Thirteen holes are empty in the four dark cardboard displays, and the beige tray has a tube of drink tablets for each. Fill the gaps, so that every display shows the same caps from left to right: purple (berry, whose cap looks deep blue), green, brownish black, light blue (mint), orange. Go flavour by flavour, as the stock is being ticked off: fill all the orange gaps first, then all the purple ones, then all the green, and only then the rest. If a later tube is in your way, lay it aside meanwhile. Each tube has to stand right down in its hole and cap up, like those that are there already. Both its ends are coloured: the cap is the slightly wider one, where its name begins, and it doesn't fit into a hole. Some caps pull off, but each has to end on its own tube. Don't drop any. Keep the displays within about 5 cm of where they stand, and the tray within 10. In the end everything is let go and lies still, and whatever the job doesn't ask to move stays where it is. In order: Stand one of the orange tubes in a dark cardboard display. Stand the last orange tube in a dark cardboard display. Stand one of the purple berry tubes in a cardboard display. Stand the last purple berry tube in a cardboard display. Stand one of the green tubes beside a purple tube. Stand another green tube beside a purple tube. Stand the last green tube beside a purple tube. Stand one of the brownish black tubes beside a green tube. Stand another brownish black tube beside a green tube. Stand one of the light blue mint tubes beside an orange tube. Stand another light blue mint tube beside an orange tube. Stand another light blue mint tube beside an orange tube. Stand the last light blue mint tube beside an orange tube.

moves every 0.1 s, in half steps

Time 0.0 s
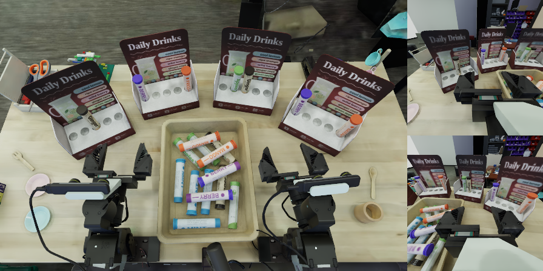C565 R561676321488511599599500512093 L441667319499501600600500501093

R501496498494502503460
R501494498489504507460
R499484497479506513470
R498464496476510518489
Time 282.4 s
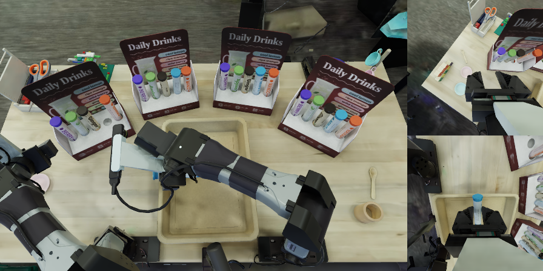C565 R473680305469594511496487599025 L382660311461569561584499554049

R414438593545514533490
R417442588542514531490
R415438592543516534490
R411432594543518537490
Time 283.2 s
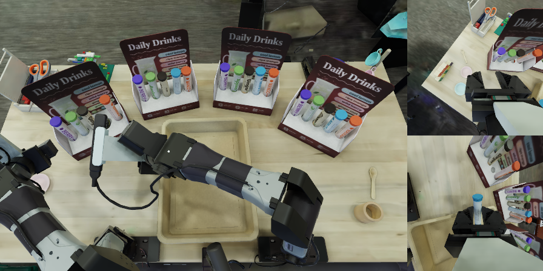C565 R455675321454580538509462592025 L382660311461569561584499554049

R418416582537526547490
R418412582537530552490
R417410579538534559490
R420416574536536562490
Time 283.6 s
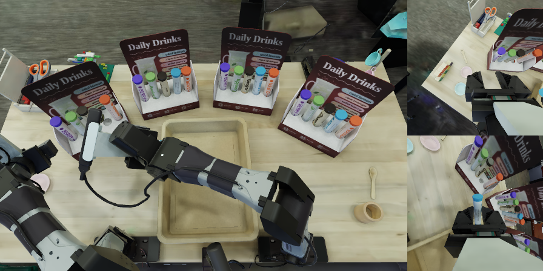C565 R446671327446568551524455586025 L382660311461569561584499554049

R435422564530538564490
R443426559526540563490
R452422551522542566490
R460416546520544569490
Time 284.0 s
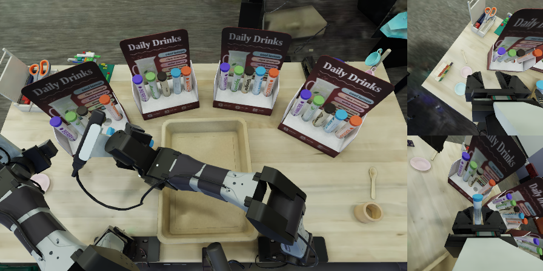C565 R439672330443554562543456579025 L382660311461569561584499554049

R469414538516544572490
R476414534514544573490
R479412532511544573490
R483412529508546574490
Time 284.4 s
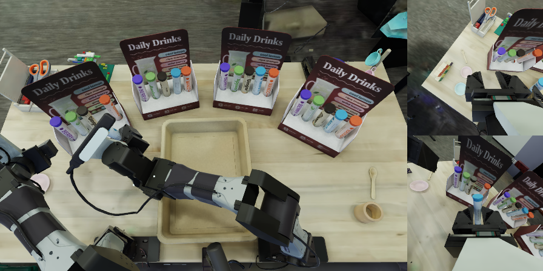C565 R435670330442540571563467570025 L382660311461569561584499554049

R486414529508544574490
R488418528506544573490
R486420531507542571490
R481422533508540570490
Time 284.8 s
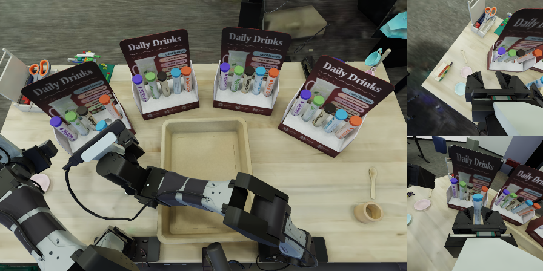C565 R431670330446529579578482560025 L382660311461569561584499554049

R477422540512534563490
R477414544514526556490
R484408544515522550490
R488408541516518544490
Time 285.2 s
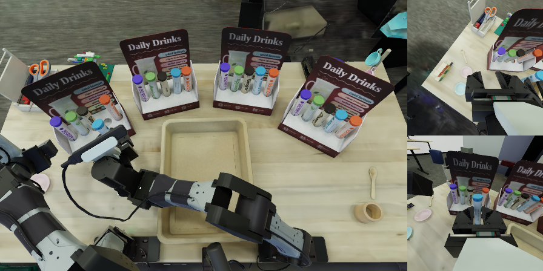C565 R426672333448522583583491555025 L382660311461569561584499554049

R494410538514518540490
R497418537514516536490
R500426537512514532490
R499428538513514530490
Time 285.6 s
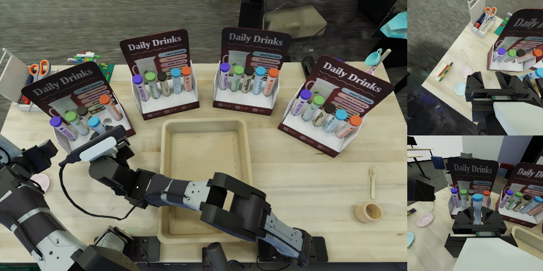C565 R423671334448518583584494554025 L382660311461569561584499554049

R500430539514514529490
R504428537512514528490
R509426536512512528490
R512424532512512528490
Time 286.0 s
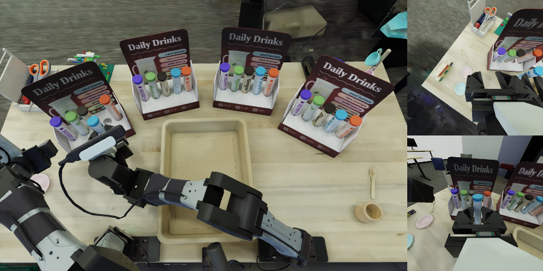C565 R422672335448517584584495553025 L382660311461569561584499554049

R512424532513512526490
R511426529511512525490
R512428528511512525490
R511434525510512522490
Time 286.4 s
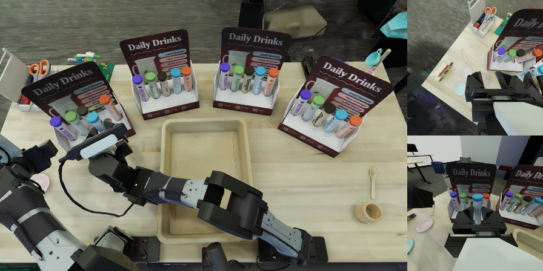C565 R422668337449513585586497552025 L382660311461569561584499554049

R510446519508510518490
R506460510506506513490
R501476503504502509490
R499490497
